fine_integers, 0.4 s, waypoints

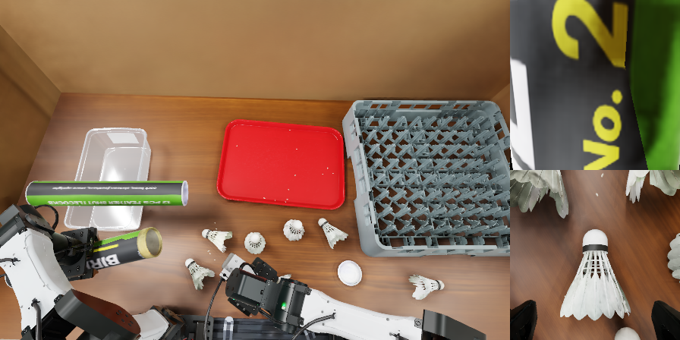R 121 73 85, 24 38 -89, 84 -55 -1, 74. L 161 448 134, 0 -7 -100, 98 19 -2, 68. Camera 75 54 891, 41 0 -91, 3 -100 1
12059,7269,8519,-25125,-13544,-5882,7363,16129,44826,13442,19758,23893,-860,6837

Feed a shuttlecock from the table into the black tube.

11733,6928,4465,-25348,-13692,-5588,7350,16133,44828,13444,19739,23918,-879,2747
